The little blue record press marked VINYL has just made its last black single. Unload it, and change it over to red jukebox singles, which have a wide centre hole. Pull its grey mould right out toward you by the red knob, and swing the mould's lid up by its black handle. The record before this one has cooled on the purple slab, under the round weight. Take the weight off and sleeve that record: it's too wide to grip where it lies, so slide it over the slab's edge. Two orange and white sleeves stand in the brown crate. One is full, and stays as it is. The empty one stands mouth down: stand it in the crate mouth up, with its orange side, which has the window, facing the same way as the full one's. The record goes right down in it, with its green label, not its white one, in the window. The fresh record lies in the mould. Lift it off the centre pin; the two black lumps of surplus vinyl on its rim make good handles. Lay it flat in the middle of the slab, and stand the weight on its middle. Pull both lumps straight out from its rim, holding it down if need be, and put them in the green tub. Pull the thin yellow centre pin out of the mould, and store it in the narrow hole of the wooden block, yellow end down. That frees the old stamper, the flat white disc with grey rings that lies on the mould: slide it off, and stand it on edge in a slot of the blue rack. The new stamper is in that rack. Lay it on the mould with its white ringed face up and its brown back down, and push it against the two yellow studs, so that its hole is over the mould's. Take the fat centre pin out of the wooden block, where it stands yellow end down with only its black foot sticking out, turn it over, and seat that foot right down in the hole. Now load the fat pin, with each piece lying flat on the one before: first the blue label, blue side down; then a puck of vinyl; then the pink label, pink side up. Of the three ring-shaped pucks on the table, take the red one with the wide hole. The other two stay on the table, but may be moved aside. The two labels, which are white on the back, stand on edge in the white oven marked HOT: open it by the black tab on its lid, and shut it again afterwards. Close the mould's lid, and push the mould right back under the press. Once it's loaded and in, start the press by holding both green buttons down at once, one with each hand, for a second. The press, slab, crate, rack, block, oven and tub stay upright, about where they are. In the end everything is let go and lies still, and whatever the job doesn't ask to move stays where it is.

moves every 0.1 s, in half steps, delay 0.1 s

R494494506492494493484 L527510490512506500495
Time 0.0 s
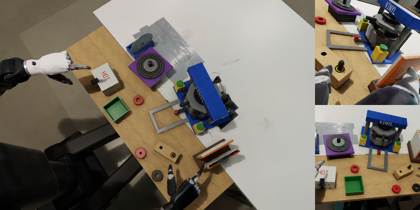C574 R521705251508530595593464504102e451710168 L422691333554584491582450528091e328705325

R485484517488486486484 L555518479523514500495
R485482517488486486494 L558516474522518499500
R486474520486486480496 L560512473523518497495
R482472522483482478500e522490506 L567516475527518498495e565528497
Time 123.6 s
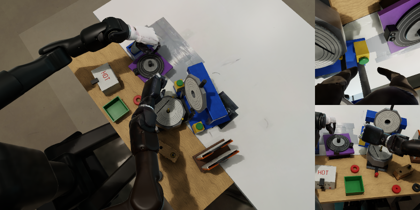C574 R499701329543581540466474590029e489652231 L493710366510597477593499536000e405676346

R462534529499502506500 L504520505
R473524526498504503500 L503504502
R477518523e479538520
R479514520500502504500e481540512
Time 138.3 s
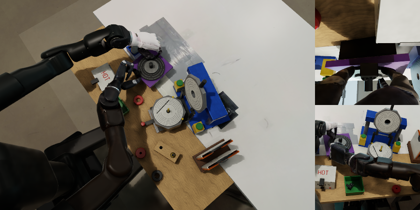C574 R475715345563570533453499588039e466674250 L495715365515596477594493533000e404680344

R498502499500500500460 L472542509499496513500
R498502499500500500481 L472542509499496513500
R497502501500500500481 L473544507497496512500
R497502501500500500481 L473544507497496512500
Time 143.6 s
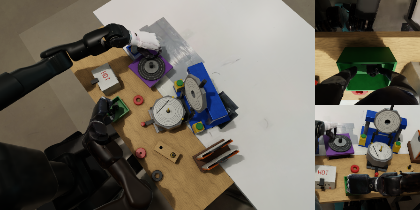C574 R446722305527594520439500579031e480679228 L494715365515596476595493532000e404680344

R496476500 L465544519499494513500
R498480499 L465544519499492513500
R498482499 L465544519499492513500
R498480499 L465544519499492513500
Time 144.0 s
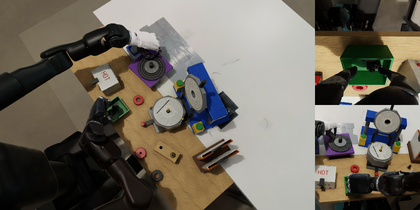C574 R445719305527594521439500579031e481677229 L494715365516596476595493532000e404680344

R498480499 L465544519499492513500
R497480498 L465544519499494513500
R497480498 L465544519498494515500
R498486499 L465544519499494513500
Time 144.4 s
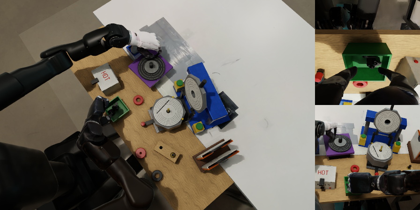C574 R445716305527594521439500579031e481676229 L494715365516596476595493531000e404680344

R499492502 L465544519499492513500
R502494501 L465544519501492514500
R500496500 L465544519501492514500
L465544519501494514500
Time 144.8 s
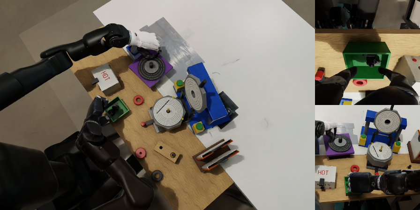C574 R445715305527594521439500579031e481675230 L494715365516596476595493532000e404680344

L465544519501494514500
L465544519499494513500
L465544519499494513500
L465544519500494516500
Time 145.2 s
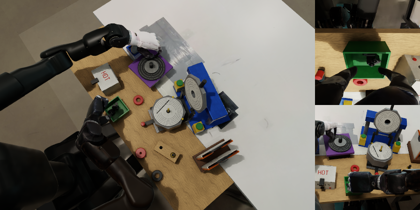C574 R445715305527594521439500579031e481675230 L494715365516596476595492532000e404680344

L465544519500494516500
L463544522505492519500
L461544526512492523500
L458544528517492526500
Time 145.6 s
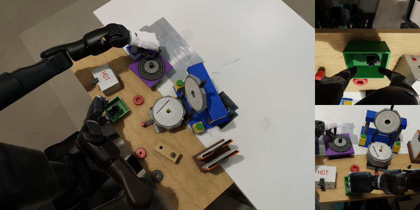C574 R445715305527594521439500579031e481675230 L494715365513597479595494531000e404679345

L456544530517492526500
L459544526510492522500
L461542526506492517500
L461542523502492515500
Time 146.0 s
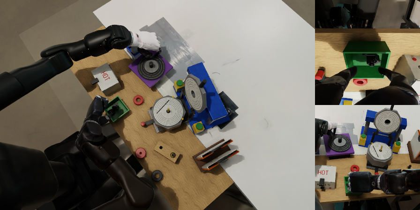C574 R445715305527594521439500579031e481675230 L493716366509599486595496531000e405678345

L461542523501492514500
L462542524501492514500
L463542522501492514500
L463542522501492514500
L463542522501492514500
R519484484503506507500 L467538520499492513500
R537468466505512510500 L471532518500494512500
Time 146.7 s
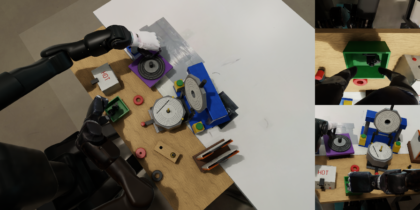C574 R445713304525594521439498580031e483675227 L493716366508599487595496531000e405678345

R554460453507516511500 L475528515501494510500
R542478465503510507500 L475528515501494510500
R542478465503510507500 L478524513499494509500
R544470458507512509500 L482518510500496507500
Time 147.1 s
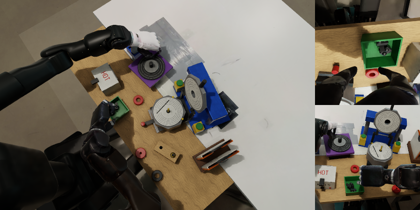C574 R452707297521595523446492584031e488672218 L493716366508599487595496531000e405678345

R554460453508514510500 L486514508500496507500
R540478464504510505500e521478445 L486514508500496507500
R542478465505510503500 L490510505500498504500
R544470458509510505500 L493504503
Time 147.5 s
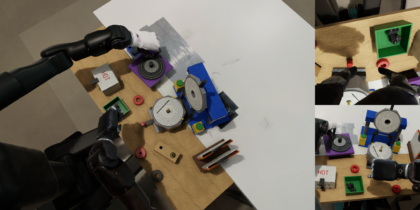C574 R459701290517595526452485587031e491669207 L493716367508599487595497531000e405678345

R555460451511514504500 L497500501500500500500
R542476465505510503500
R540478464503510502500 L496486502
R542470460508510502500 L496474500
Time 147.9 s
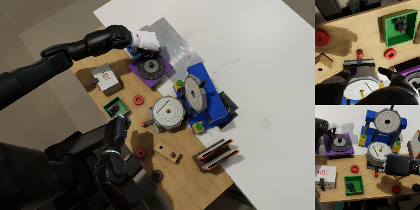C574 R466695284516594530458479588031e494665196 L493715366507599487595497531000e405678345

R552462452511512502500 L496462502
R539478463504508500500 L499470506
R550470451507510497500 L510454492512504500514
R562452439511510497500 L517436475522510499506
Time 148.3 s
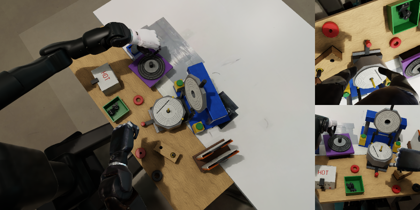C574 R473688277516592535463473589031e494661183 L493710366506599489595498530001e405676346

R581440423513514494500 L528410461531518495500
R587440417510516492500e474456380 L532402458534520494500
R558466442504512493500e479476422 L527410463531516495507
R529494471499508497500 L525420466528514496508
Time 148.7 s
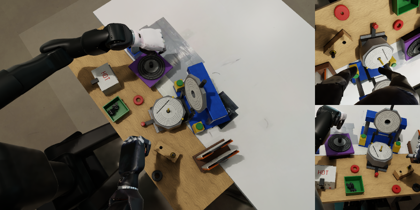C574 R486675265523588542468466589031e492655169 L498694358509599509598490516004e408671346

R506510490 L519440472523510497500
R501506498 L515452463525512497505
R498504499 L515460451533514496505
L514474438534516497507
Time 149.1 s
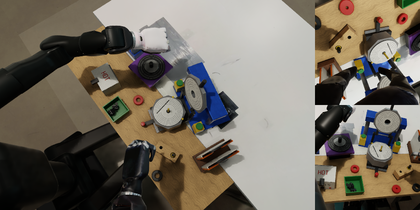C574 R487676264523588541469467589032e491654166 L501684352512595527599486506006e411667345

L514484434534516497506
L511490434534514497507
L510492433534514497506
L511490432535514496507
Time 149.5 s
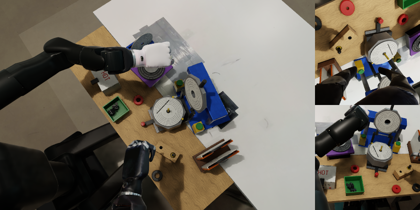C574 R487676264523588541469467589032e491654166 L504681340518585549598484492012e415666343

L511490432535514496506e521488485
L511492432534516497507e524486484
L510490436534516497506
L507508434534514497507
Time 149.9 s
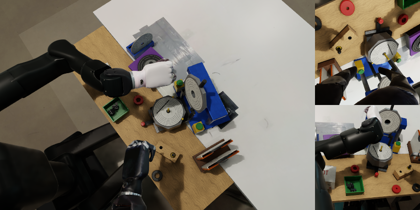C574 R487676264523588541469467589032e491654166 L506679328525571566597485479018e419666339

L503530429534512497505
L499530451522508499500
L494542455516506500500
L494546455522506499500
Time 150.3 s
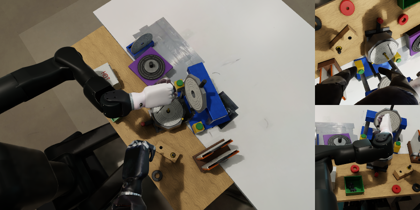C574 R487676264523588541469467589032e491654166 L507683318531556577595488470020e422669334

L494550452521506501500
L494558448521506501500
L495556450522506499500e501556459
L493560454521506501500e498558457
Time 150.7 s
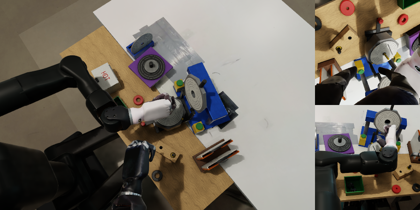C574 R487676264523588541469467589032e491654166 L507691309536541584593492464020e424675328

L492548467511502504500
L494540475510502503500
L496528479510502499500
L496530479509502501500e491538476
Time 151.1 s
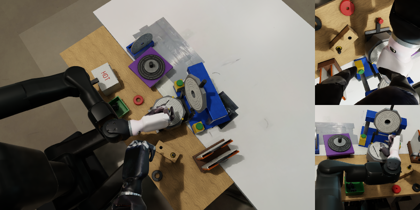C574 R487676264523588541469467589032e491654166 L506699303538533586592497461020e423682323

L494528483508500502500e488540474
L495526485503500502500
L496520488503500499500
L497516489504500500500
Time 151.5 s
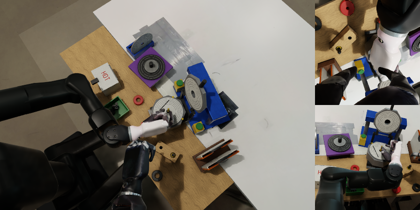C574 R487676264523588541469467589032e491654166 L505703301538529588592499460020e422687319

L497516489504502500500e489528484
L497514489504502500500e485532482
L495518492
L496514495
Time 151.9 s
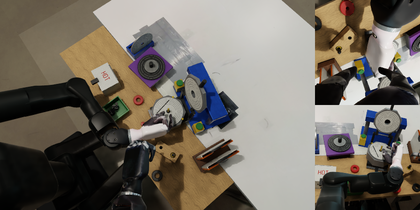C574 R487676264523588541469467589032e491654166 L505705298540526588591501459020e421690317

L498504499
hold
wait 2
L501502505
L504504512
